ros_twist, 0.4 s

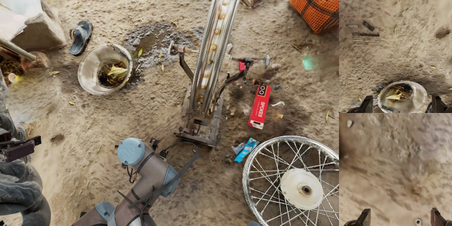R 372 65 82, 0 0 -100, -95 31 0, 88. L 366 367 421, 47 3 -88, -2 100 2, 87. Camera 364 -80 845, 28 11 -95, 15 -99 -8

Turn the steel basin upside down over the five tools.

right_twist: {linear: {x: -0.016, y: -0.271, z: 0.061}, angular: {x: 0.00, y: -0.01, z: -0.77}}
right_gripper: {position: 0.088}
left_twist: {linear: {x: 0.000, y: 0.000, z: 0.000}, angular: {x: 0.00, y: 0.00, z: 0.00}}
left_gripper: {position: 0.087}
